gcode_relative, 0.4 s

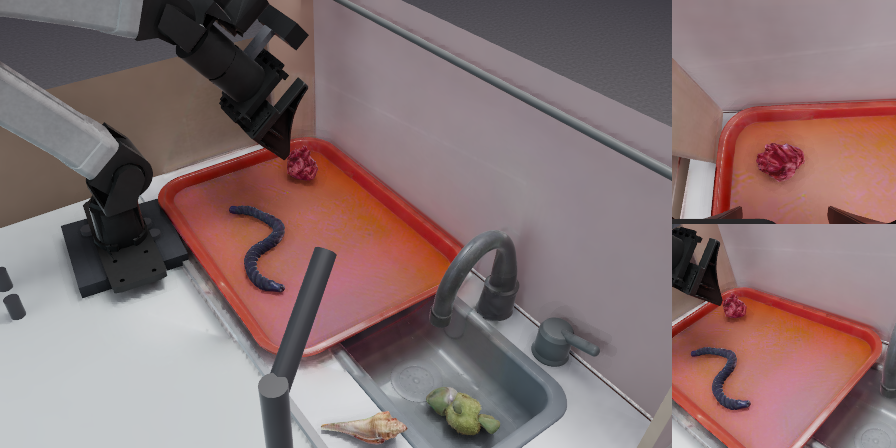R 233 25 89, 65 5 -76, 6 -100 -1, 74. Camera -44 -704 557, 36 69 -63, 88 -47 0

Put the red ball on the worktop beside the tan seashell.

G91 G1 X7.4 Y8.0 Z-4.6 A-0.2 B-1.3 C-2.9 S73.8
